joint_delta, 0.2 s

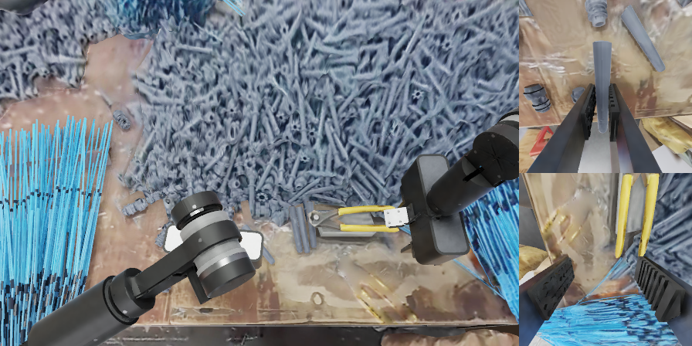R joints -49 77 60 -87 32 116 -59, 527 -240 124, 0 0 -100, 100 1 0, 60. L joints -118 -103 147 -83 -18 108 -57, 485 78 68, 1 0 -100, -9 -100 0, 13. Camera 348 5 746, 42 1 -91, 0 -100 -1

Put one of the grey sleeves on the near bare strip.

R500500500500500500500499 L529454531518530498437487
